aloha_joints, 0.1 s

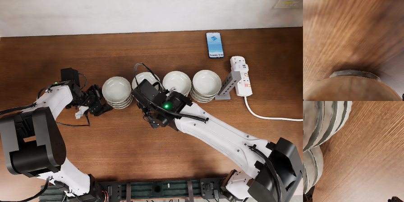R joints 47 97 76 -46 4 102, 279 36 141, 31 24 -92, -76 -52 -39, 51. L joints 9 110 64 -37 34 -107, 358 214 42, 18 -54 -82, 92 40 -6, 70. Camera 66 24 793, 36 0 -93, -4 -100 -1
[0.158, 1.916, 1.115, -0.652, 0.596, -1.870, 0.75, 0.820, 1.699, 1.321, -0.810, 0.065, 1.782, 0.55]

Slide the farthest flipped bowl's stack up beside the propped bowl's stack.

[0.154, 1.930, 1.141, -0.629, 0.587, -1.876, 0.75, 0.820, 1.699, 1.321, -0.810, 0.065, 1.782, 0.55]
